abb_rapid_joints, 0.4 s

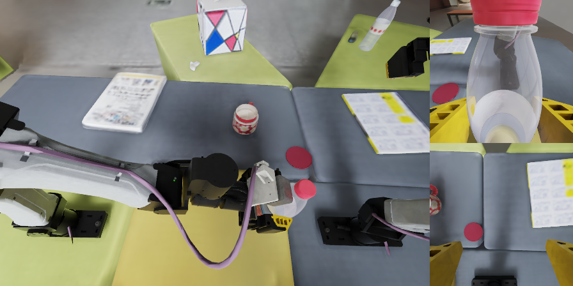R joints -12 78 98 -84 -6 -11, 277 -444 318, 45 1 -89, 1 -100 0, 94. L joints -85 110 65 29 6 1, 30 -154 185, -2 -96 -27, -100 2 1, 65. Camera -79 -18 573, 54 2 -84, 3 -100 -1
T_ROB_R: MoveAbsJ [-12.2,78.2,98.1,-83.8,-5.8,-11.4], vmax, fine, tool0;
T_ROB_R: g_MoveTo 94.4;
T_ROB_L: MoveAbsJ [-85.2,110.0,65.1,29.0,6.1,1.1], vmax, fine, tool0;
T_ROB_L: g_MoveTo 64.8;

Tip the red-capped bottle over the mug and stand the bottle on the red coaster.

T_ROB_L: MoveAbsJ [-84.8,107.7,64.7,34.3,6.6,0.8], vmax, fine, tool0;
T_ROB_L: g_MoveTo 23.9;
